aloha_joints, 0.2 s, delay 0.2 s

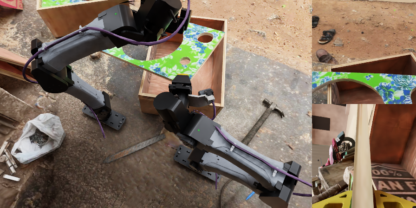R joints 83 43 41 -24 67 104, 175 -50 292, 96 24 -18, -12 -23 -96, 12. L joints -49 74 92 -48 -50 -25, 306 76 418, 94 10 -33, 11 -99 1, 90. Camera -166 -124 866, 35 18 -92, 46 -89 0
[-0.850, 1.296, 1.599, -0.841, -0.876, -0.445, 0.97, 1.452, 0.757, 0.710, -0.423, 1.169, 1.811, 0.13]

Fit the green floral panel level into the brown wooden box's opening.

[-0.730, 1.560, 1.909, -1.267, -0.420, -0.782, 0.96, 1.452, 0.757, 0.710, -0.423, 1.169, 1.811, 0.00]
